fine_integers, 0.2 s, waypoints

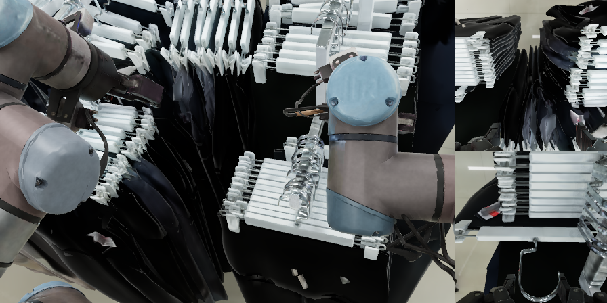R 483 -60 1261, 57 0 -82, -1 100 0, 54. L 376 309 1367, 48 -1 -88, 1 100 -1, 88. Camera -37 -91 1860, 53 33 -78, 33 -93 -17
48340,-5995,126067,-94,25353,20,5407,37572,30896,136744,106,26413,-183,8759

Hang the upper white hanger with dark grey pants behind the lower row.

48178,-1900,126345,-88,25275,15,4385,37572,30895,136743,106,26413,-183,8760
